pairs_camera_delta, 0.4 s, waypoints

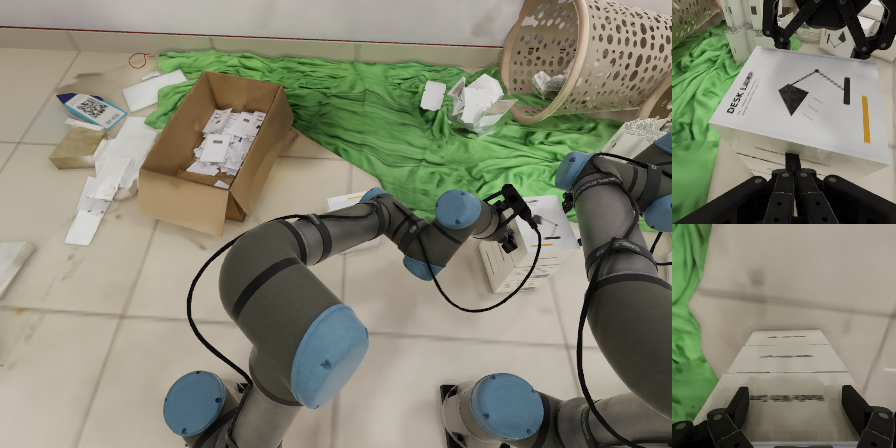R 567 18 974, -20 53 83, 8 85 -52, 88. L 424 22 967, 67 17 73, 34 80 -49, 0. Camera 1048, 0 -53 -85

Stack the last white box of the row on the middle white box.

R: position x=+16 y=-4 z=-6 rotation rx=-0.2 ry=-0.2 rz=+0.0 grip=-1 | L: position x=-19 y=-2 z=-9 rotation rx=+0.1 ry=+0.1 rz=-0.1 grip=-1
